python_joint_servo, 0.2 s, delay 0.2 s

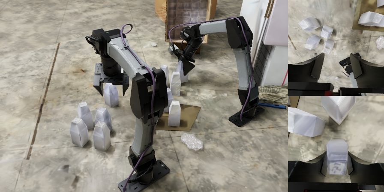R joints -1 114 91 -58 -32 -68, 403 -253 81, 15 53 -84, 94 -33 -4, 48. L joints -4 80 92 -83 11 30, 253 277 243, 31 -21 -93, -58 -81 -1, 78. Camera -499 677 836, 65 -48 -59, -59 -81 0
right.servo_j([-0.015, 1.993, 1.588, -1.005, -0.561, -1.189])
right.gripper.move(0.048)
left.servo_j([-0.069, 1.402, 1.613, -1.445, 0.194, 0.521])
left.gripper.move(0.078)

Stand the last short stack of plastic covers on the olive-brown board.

right.servo_j([-0.008, 1.690, 1.276, -0.948, -0.561, -1.179])
right.gripper.move(0.005)
left.gripper.move(0.079)
